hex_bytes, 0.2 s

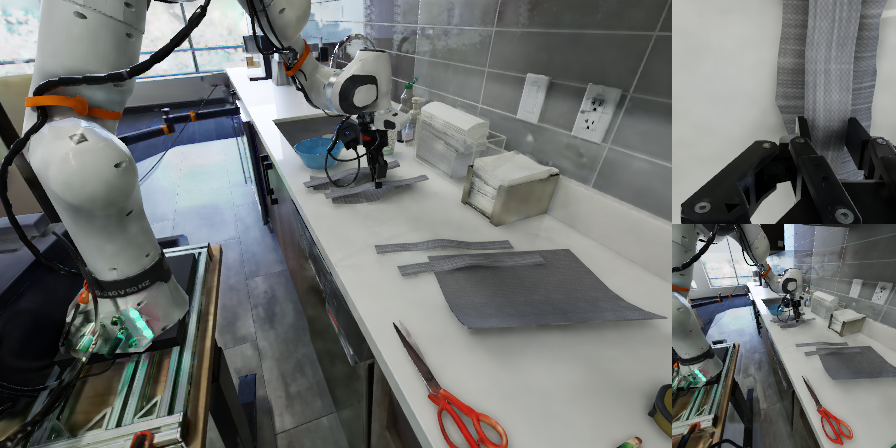R 100 428 872, 5 100 3, -18 -2 98, 32. Camera 475, -2 55 84, 100 4 0

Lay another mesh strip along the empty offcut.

7FA8037FF8147FD7FEFFE
